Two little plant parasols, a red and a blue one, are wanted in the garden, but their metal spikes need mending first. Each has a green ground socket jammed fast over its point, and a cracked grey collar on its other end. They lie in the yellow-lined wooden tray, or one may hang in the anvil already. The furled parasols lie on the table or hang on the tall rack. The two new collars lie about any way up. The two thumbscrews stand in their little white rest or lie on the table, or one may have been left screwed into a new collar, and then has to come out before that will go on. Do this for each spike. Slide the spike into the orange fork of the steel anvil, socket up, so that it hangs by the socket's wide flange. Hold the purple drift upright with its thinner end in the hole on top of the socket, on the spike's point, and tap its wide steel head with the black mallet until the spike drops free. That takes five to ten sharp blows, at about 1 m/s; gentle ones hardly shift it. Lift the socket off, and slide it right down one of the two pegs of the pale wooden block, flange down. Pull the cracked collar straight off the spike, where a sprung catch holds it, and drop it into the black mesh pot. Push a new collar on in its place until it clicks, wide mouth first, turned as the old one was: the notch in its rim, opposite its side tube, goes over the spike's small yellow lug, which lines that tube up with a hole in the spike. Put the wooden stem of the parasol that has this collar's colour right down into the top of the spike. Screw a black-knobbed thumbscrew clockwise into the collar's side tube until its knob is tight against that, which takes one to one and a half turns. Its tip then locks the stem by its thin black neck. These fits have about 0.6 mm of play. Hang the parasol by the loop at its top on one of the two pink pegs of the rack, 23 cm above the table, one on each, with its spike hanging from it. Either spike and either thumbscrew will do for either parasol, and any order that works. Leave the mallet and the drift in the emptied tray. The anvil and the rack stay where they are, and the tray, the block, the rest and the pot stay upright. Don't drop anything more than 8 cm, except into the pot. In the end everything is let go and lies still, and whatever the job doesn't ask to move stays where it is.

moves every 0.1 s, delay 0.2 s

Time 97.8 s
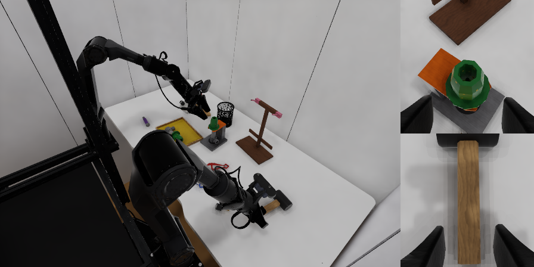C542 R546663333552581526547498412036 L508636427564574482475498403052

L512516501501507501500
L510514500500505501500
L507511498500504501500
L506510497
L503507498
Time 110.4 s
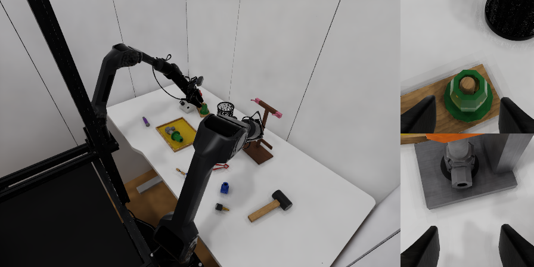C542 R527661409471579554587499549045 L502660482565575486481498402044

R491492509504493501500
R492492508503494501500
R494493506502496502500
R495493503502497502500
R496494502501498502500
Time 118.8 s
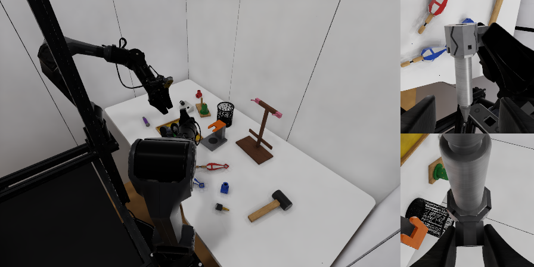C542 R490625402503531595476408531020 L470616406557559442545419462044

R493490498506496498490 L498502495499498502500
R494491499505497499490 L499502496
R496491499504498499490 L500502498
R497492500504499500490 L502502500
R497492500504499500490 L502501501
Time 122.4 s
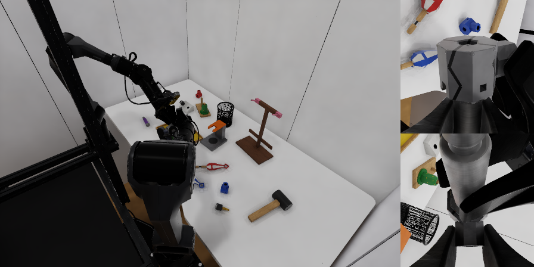C542 R487622402499525597472407524020 L478626395558559444546419463018

R503499501 L496500495499502501490
R505497502501502500490 L493501491498504502490
R504497502 L493501492498503502490
R505496503 L491501489497504502490
R507495503502502501490 L489501486497506503490
R508495504502503501490 L487501484497507503490
R508495504502503501490 L487501485497507503490
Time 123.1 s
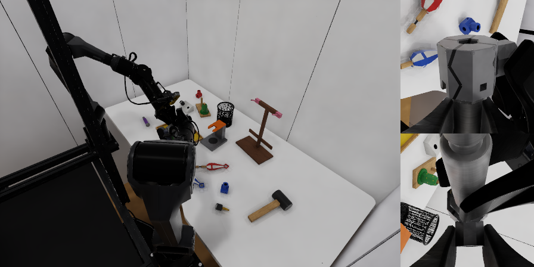C542 R487622402499525597471407524020 L478626395558559444547419463018

R508494505502503501490 L488501487497506503490
R509493507502502500490 L489501489497505503490
R510493509502502500490 L490501491498504502490
R510494511502502500490 L491501493498504502490
R508494509 L493501495499503502490
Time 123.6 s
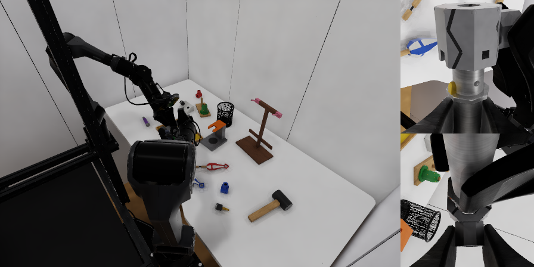C542 R489622402501525597473407524020 L476625391555558440546419463018

R505499506 L496499496
R503502504 L496499497
R502502504 L497498497
R502502504 L497499498
R502502503 L498499498
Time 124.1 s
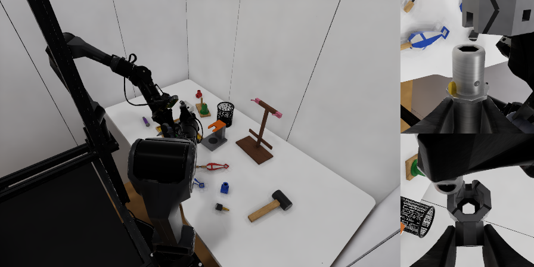C542 R491619404502522597473406522020 L475626390553559438547420463018

R502502502
R502502501
R501502501
hold
hold
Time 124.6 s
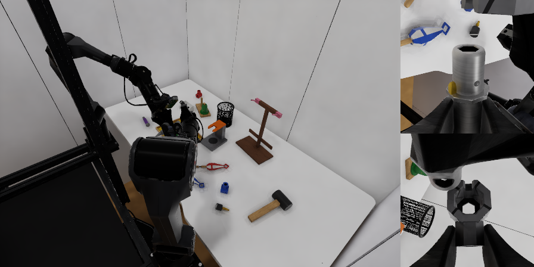C542 R491620404502523597473406522020 L474626390551559438547420463018

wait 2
R507493511499500496490 L495499502
R513485522498500493490 L491500503
R517481529497499490490 L487502505
R519484531493499487490 L486503506500501501490
R522489531490500485490 L487503506
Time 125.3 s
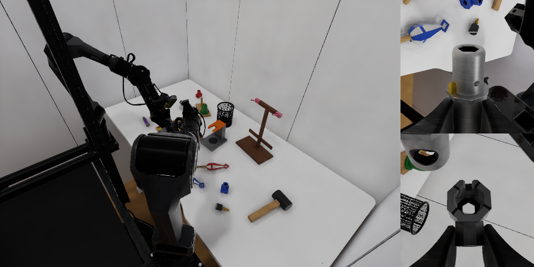C542 R494616409503523597469408523020 L472626390551558437546419463018

R517495523490501488490 L491502505
R515501520489501488490 L489503506
R514505521487501486490 L486503507
R516508525485501484490 L484503507
R517511526484502482490 L485503506
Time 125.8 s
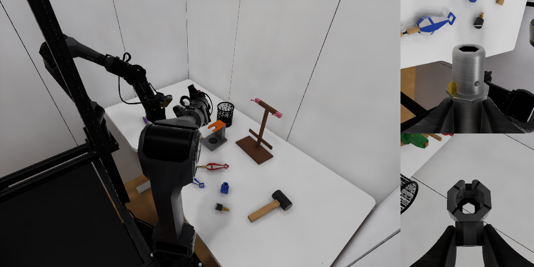C542 R501611421508533594453418532020 L467626391550559436546420463018

R518515527484502481490 L491503504
R517517528484501481490 L495503503
R517517529485502481490 L498503503
R518517530486502480490 L499502503
R520517530488502481490 L499502503
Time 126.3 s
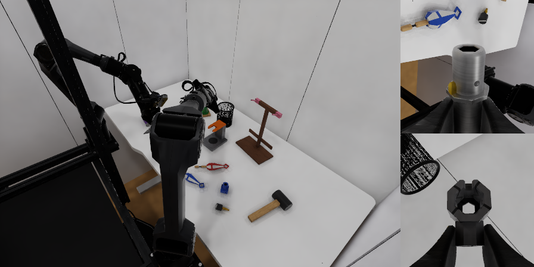C542 R510616434520548585437440549020 L463626392550559436546420463018

R522516530490502481490 L499502502
R516512521493502485490 L499502502
R517511521493502485490
R519511524493502484490
R516509520495502487490
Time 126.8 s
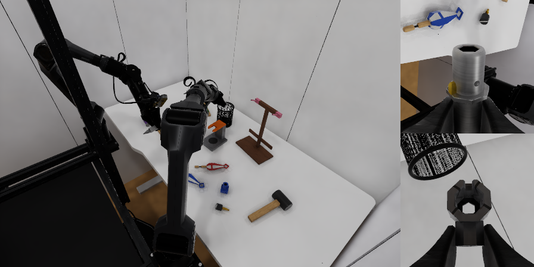C542 R519623446535553577427464558020 L463626393550559437546420462018

R518512519494502485490
R520513520495502484490
R519512519495502484490
R514514516495501486490
R509513513496501488490
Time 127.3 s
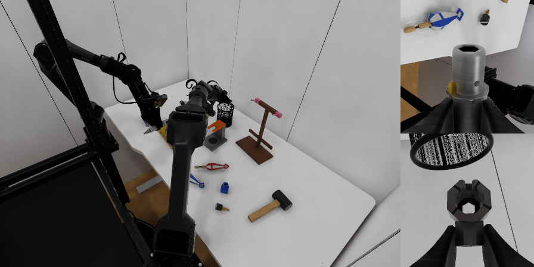C542 R527629456546550573423482561020 L463627393550559437546420462018

R506512511497500490490
R503509509497500491490
R501506506498500493490
R499504503499500495490
R498504501499500497490
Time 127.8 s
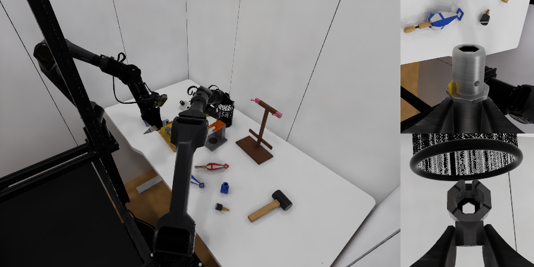C542 R532636462553547571421496561020 L463627393550559437546420462018

R498504501
R498506501
R498506501
R498503500
R498499500
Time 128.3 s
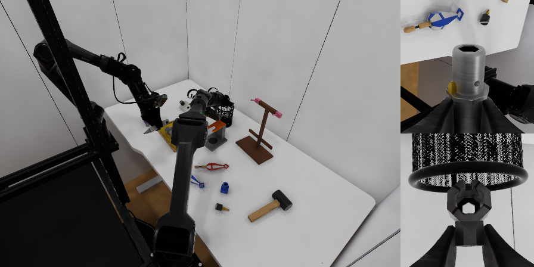C542 R532640463554546571421499561020 L463627393550559437546420462018

R497497500
R497497499
R497497499
R497497499
R497498499
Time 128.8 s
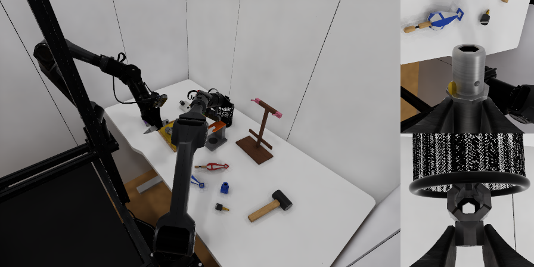C542 R532641463554546570421499561020 L463627393550559437546420462018

R498498499
R499498499
hold
hold
hold
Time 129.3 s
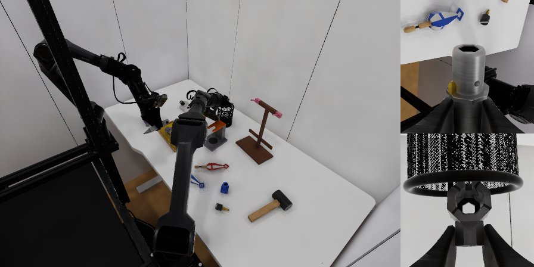C542 R531640463554546571421499561020 L463627393550559437546420462018

hold
hold
hold
R500501500500501499540
R500501500500501499540
R500500500500500499532
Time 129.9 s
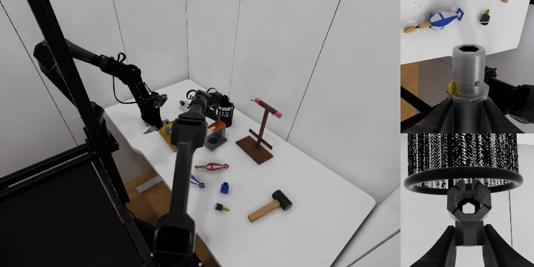C542 R531640463554545571421499561020 L463627393550559437546420462018

R500501500500500500512
hold
hold
hold
hold
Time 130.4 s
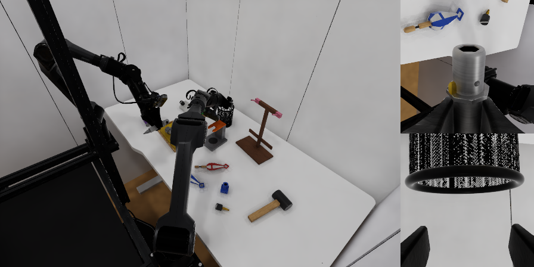C542 R531640463555545571421500561060 L463627393550559437546420462018

R500495500
R500489500
R501484498500503503500
R501477496501506505500
R500482492502511509500
R498491489502514513500
R496498488502515515500
R496501487503516516500
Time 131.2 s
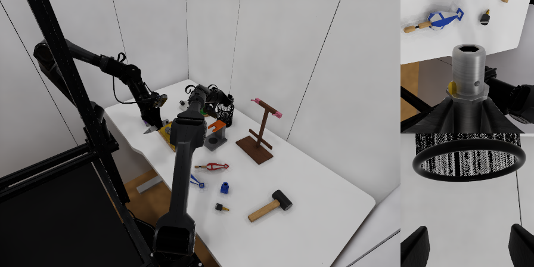C542 R532636461557549566427495568060 L463627393550559437546420462018

R495502486504516516500
R494502486504516516500
R493500486505515517500
R492496486506515517500
R492492485507514516500
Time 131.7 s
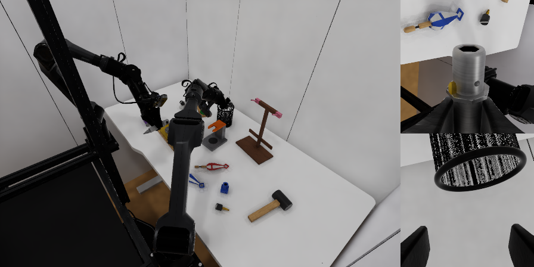C542 R531636455561559554446480582060 L463627393550559437546420462018

R492488485508514516500
R492486484508514516500
R492488483507515516500
R493490481506515516500
R494490481507515516500
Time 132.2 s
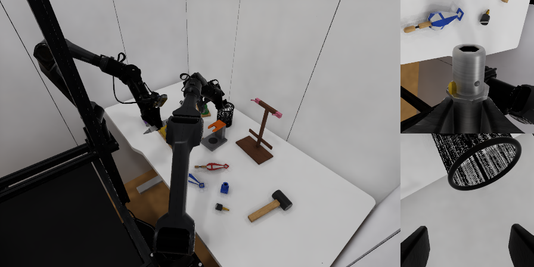C542 R529633449559565548468465588060 L463627393550559437546420462018

R494488481507515515500
R494487481508515515500
R495486479508515515500
R495486479508514515500
R495485477508515515500
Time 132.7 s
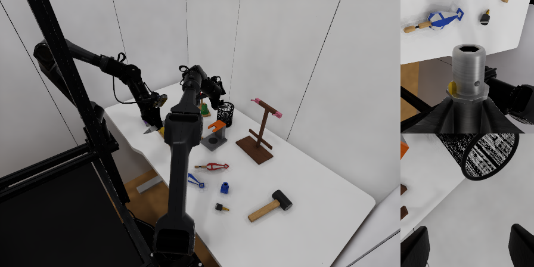C542 R526627441554573542497451587060 L463627393550559437546420462018

R496484476509516515500
R498483473509518516500
R499483472510518516500
R499484471510518515500
R500485471509518515500
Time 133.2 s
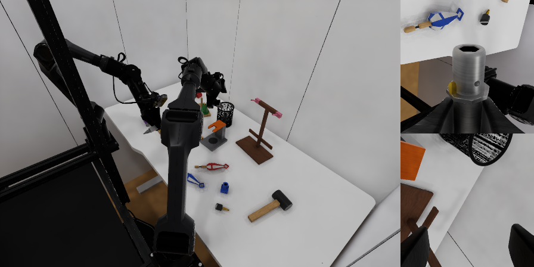C542 R523620431549577540526443578060 L463627393550559437546420462018

R500486471509518515500
R501487470509519515500
R501488469510519514500
R501489468510519514500
R502492470509518513500
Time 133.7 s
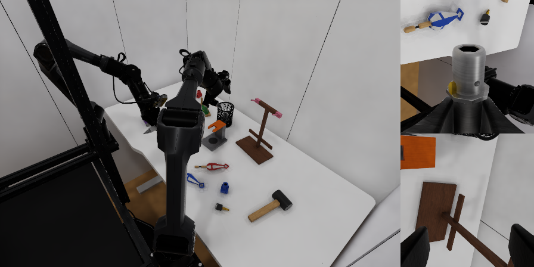C542 R523613419544581539554441560060 L463627393550559437546420462018

R502495475508515512500
R502497480507513510500
R501498488505508507500
R501499491504507505500
R501499492504506505500
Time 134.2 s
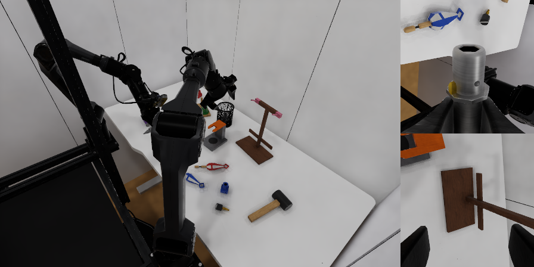C542 R523609407541583537574446540060 L463627393550559437546420462018

R502500492504506505500
R502499493504506504500
R502499494505505504500
R501499495505505504500
R502499495505505504500
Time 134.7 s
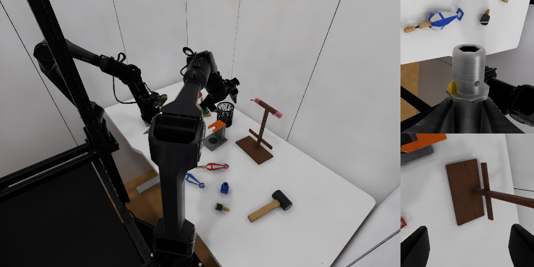C542 R524609403540584536579448533060 L463627393550559437546420462018

R501499498504503503500
R501499501503502502500
R501498503
R500498504
R501499504
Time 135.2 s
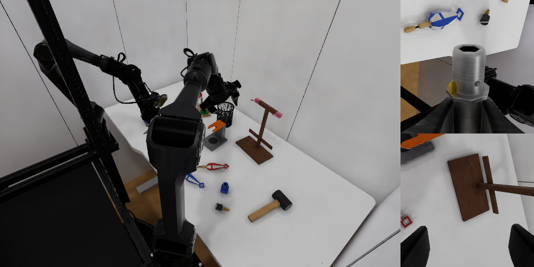C542 R524609400540584536582450527060 L463627393550559437546420462018

R501499504
R501498504
R500498503
R500499502
R500499502
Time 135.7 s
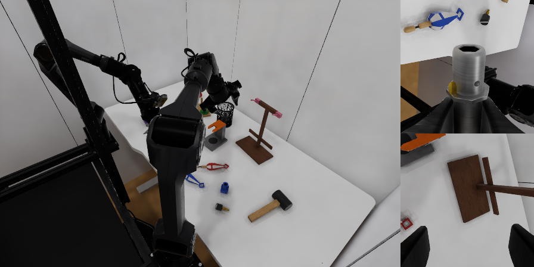C542 R524609400539584536583450526060 L463627393550559437546420462018

hold
R502501490503506504500
R503503478505512508500
R504508469506517510500
R504511466505519511500
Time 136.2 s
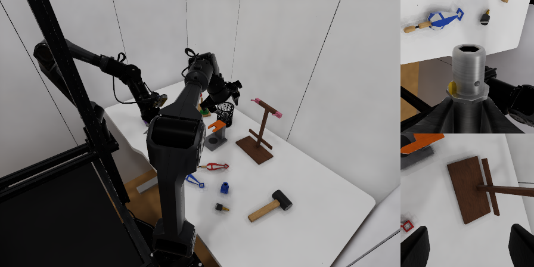C542 R524609400539584537584451524060 L463627393550559437546420462018

R504516467504520511500
R505519468504520512500
R504522470504520512500
R504523471503521511500
R503523475502520511500
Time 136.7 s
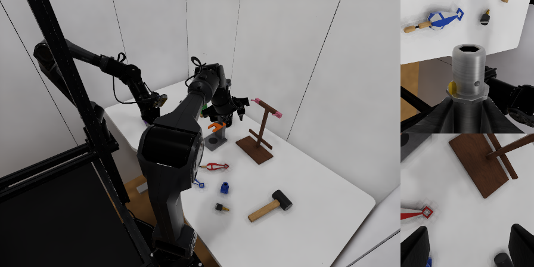C542 R526614386536587534593464493060 L463627393550559437546420462018

R503523477502519511500
R503524478501518510500
R502525479501517510500
R501525481500517510500
R501525482500518511500
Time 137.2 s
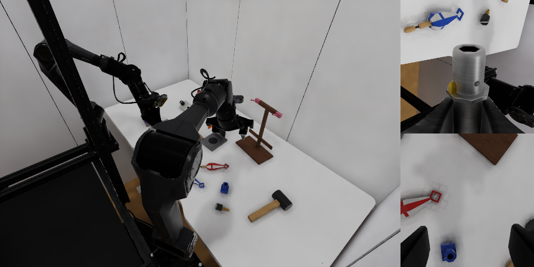C542 R528622376531591527591479465060 L463627393550559437546420462018

R500525483499518511500
R499526483499518511500
R499527484498518511500
R499528485498518511500
R498527486497518511500
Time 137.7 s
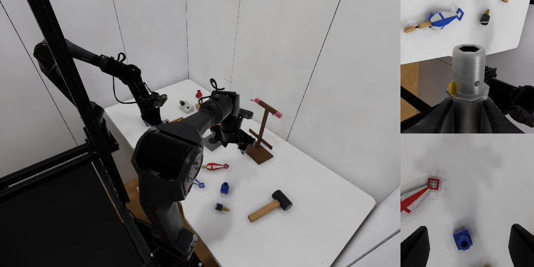C542 R529630371526594522582491444060 L463627393550559437546420462018

R497527486497518512500
R496526487497518512500
R496526487497518512500
R495525487497518512500
R495524488497518512500
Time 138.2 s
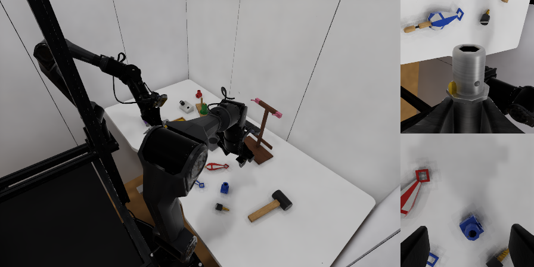C542 R529639366516598515563502423060 L463627393550559437546420462018

R494524488496518512500
R494523489496519511500
R493523489496519512500
R492522489496519512500
R492521489496519512500
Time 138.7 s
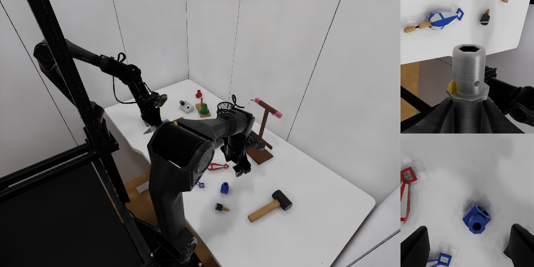C542 R528646363505599511539508408060 L463627393550559437546420462018

R491520490495519512500
R491519490495518512500
R490519490495518513500
R489518489494518513500
R489517490494517512500
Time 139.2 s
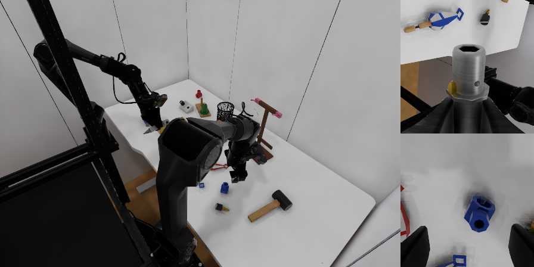C542 R528652361496599509514510402060 L463627393550559437546420462018

R489514490495513510500
R488513490495512510500
R488513490495512511500
R488512491494511510500
R488511491494510510500
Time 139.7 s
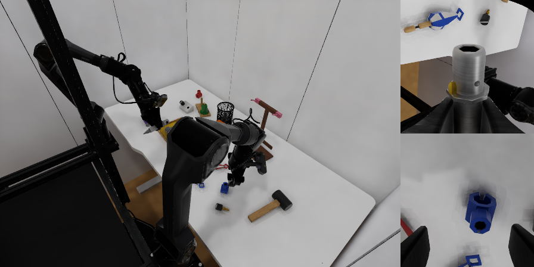C542 R527656361486599510488508401060 L463627393550559437546420462018

R488510491494509509500
R490508491495506508500
R490506491496503506500
R491504492497500505500
R491504492497499504500
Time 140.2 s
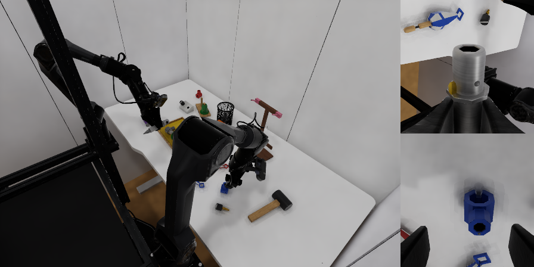C542 R526659360481598510474504404060 L463627393550559437546420462018

R490504492497499504500
R490504492496499504500
R492503493497499504500
R495502496498499503500
R497502498
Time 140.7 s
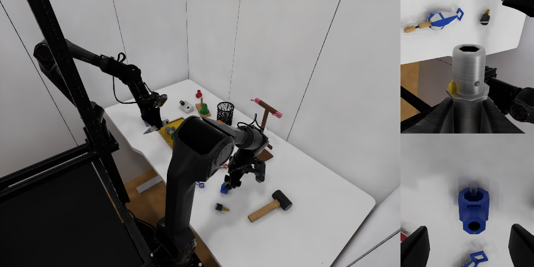C542 R525659359479597508473502404060 L463627393550559437546420462018

R499501499
hold
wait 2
R497511501500499499500
R494520503
R494525505
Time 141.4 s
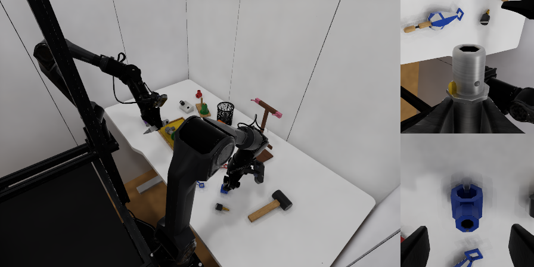C542 R523660358476597507474500404060 L463627393550559437546420462018

R497522508501499497500
R499516508501499497500
R500513507501499497500
R500511506
R500510505
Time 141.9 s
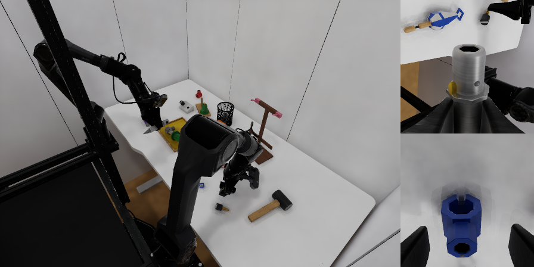C542 R521668358476597505474498403060 L463627393550559437546420462018

R500509505
R500509505
R500509505
R500508505
R500505505502499498500
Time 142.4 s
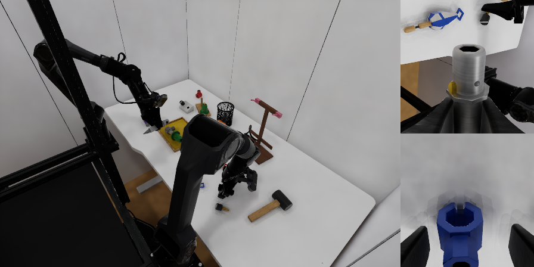C542 R520672358476597504474497403060 L463627393550559437546420462018

R501503505502499498500
R501501505
R501501504
R502501504
R502501504
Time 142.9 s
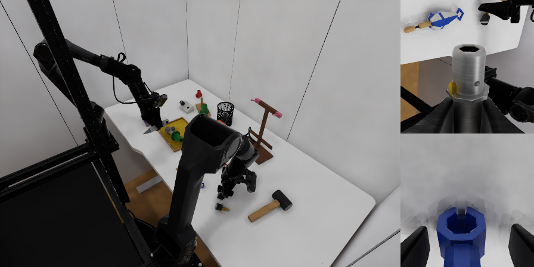C542 R520674359476597504474498403060 L463627393550559437546420462018

R502500504
R501500502
hold
hold
hold
hold
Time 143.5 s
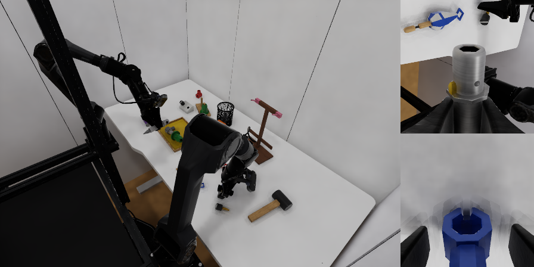C542 R520674359477597505475499403060 L463627393550559437546420462018

R500500500500500500460
R500500500500500500460
R500500500500500500460
R500500500500500500471
R500500500500500500471
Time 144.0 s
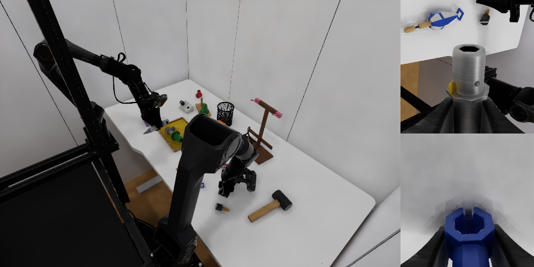C542 R520674359477597505475499403030 L463627393550559437546420462018

R500500500500500500471
R500493500 L501502498502501499490
R500486499 L502505496503502499490
R502472501502496497490 L504506496504502498490
R503460503503493495490 L505507496505502498490
R503468503502494495490 L505507498504501499490
R506480504503491493490 L505507497504501499490
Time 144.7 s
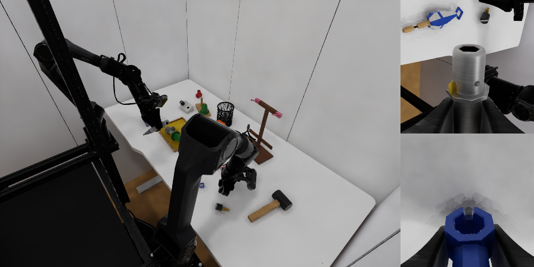C542 R520671360478597506475501403030 L463627392550559437545420460018

R508490506505488490490 L506507496504502498490
R511493508507484488490 L507506495505502497490
R512494510508483486490 L509505495505502497490
R513494510507482485490 L510504495505502497490
R512493510507482485490 L511502495505502496490
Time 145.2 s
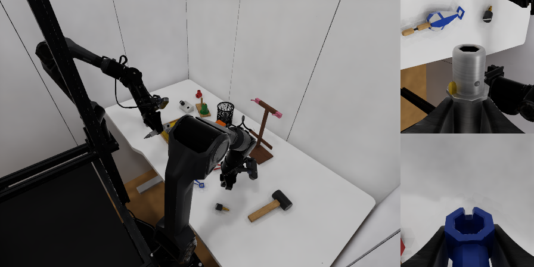C542 R521664361486599509489508401030 L464629390549561438542421456018

R513492510506482485490 L512500495505503495490
R513491510506482485490 L512499495505503495490
R512489511506482485490 L514496494505503494490
R512488511506482485490 L514494493505503493490
R512487512506482484490 L514491492505503492490
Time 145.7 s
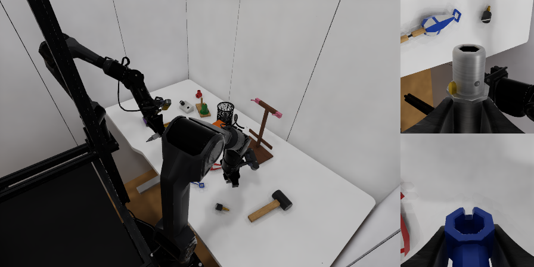C542 R525662365502599517519516403030 L467630387549562438536421450018

R512486512506482484490 L513488492505502491490
R512485512506482484490 L510491495504501494490
R511484513505482484490 L508495498503500496490
R510484513505482484490 L506497500
R510483514505482484490 L505498501
